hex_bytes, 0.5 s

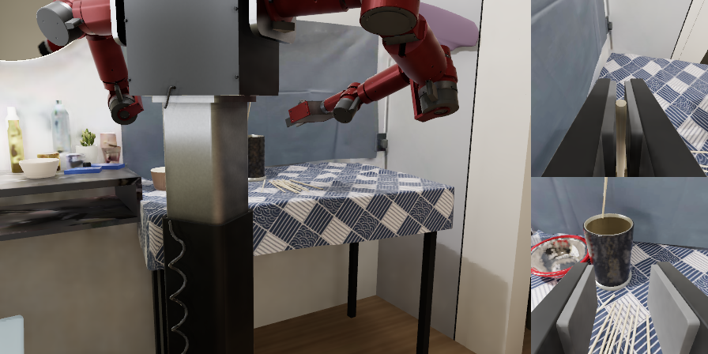R 96 74 1441, -60 34 72, 77 0 64, 30. L -44 -49 1616, 75 41 52, 57 0 -82, 4. Camera 295, 0 18 98, 100 0 0

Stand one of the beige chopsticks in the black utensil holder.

800800800800800800A036D27FB879800800800FFF
